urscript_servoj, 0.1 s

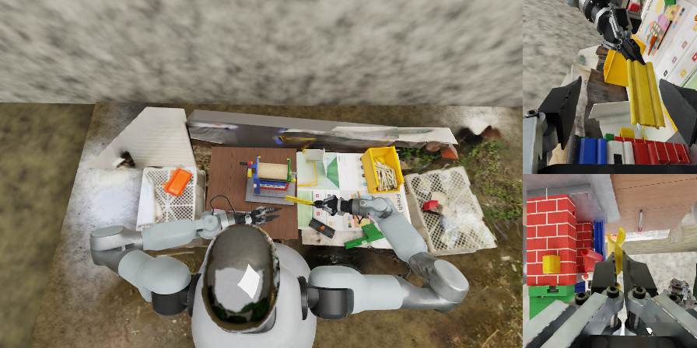R joints -51 10 -15 91 -131 -20 55, 337 -251 143, 16 86 -49, -98 21 6, 6. L joints 25 -34 59 -118 38 -7 -14, 277 -97 223, 26 -96 -13, -28 6 -96, 63. Camera 63 -34 1337, 33 1 -94, 3 -100 0
servoj([-0.8840, 0.1810, -0.2648, 1.5887, -2.2933, -0.3489, 0.9558]) # right
rq_move(239) # right
servoj([0.4280, -0.5854, 1.0229, -2.0573, 0.6669, -0.1201, -0.2388]) # left
rq_move(82) # left

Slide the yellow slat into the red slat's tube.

servoj([-0.7620, 0.3618, -0.2429, 1.3508, -2.4342, -0.4484, 1.1023]) # right
rq_move(255) # right
rq_move(78) # left
